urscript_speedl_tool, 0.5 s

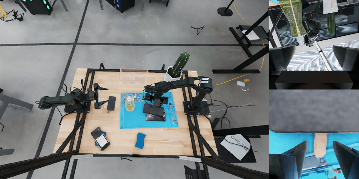R 183 900 281, -4 98 -19, -98 0 21, 43. L -189 737 286, 99 0 13, -13 -16 98, 80. Camera 929, 1 91 41, 100 -1 0

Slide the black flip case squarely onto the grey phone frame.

speedl(in_tool([-0.003, -0.001, 0.019, 0.01, -0.34, 0.00]), a=5) # right
rq_move(121) # right
speedl(in_tool([0.000, 0.000, 0.000, 0.00, 0.00, 0.00]), a=5) # left
rq_move(0) # left
